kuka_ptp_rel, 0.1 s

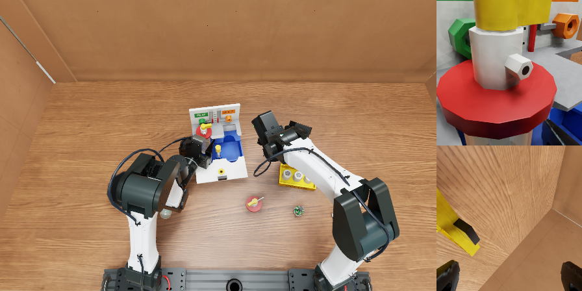R joints 27 103 75 -47 52 -44, 392 -208 165, 48 -64 -60, 67 -18 72, 79. L joints -15 123 32 85 11 2, 435 103 97, 90 -43 -10, -43 -90 0, 57. Camera -18 47 923, 46 1 -89, 1 -100 -1

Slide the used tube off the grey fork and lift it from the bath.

R: PTP_REL {A1 -0.20, A2 -1.54, A3 -0.89, A4 -0.25, A5 -3.03, A6 -1.48}
R: GRIP(78.7)
L: GRIP(48.6)
